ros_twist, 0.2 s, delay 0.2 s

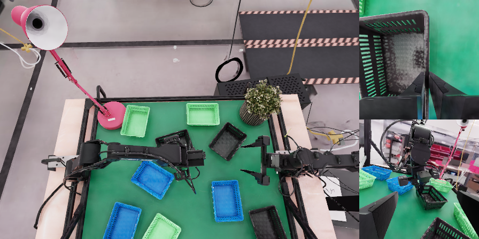R 18 -219 184, 10 100 0, 97 -9 23, 79. L 60 28 56, 29 -6 -95, -92 -27 -27, 5. Camera -145 17 967, 38 0 -92, -2 -100 -1

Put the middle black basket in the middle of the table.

right_twist: {linear: {x: 0.000, y: 0.000, z: 0.000}, angular: {x: 0.00, y: 0.00, z: 0.00}}
right_gripper: {position: 0.079}
left_twist: {linear: {x: -0.054, y: -0.043, z: 0.173}, angular: {x: 0.01, y: 0.00, z: 0.00}}
left_gripper: {position: 0.000}
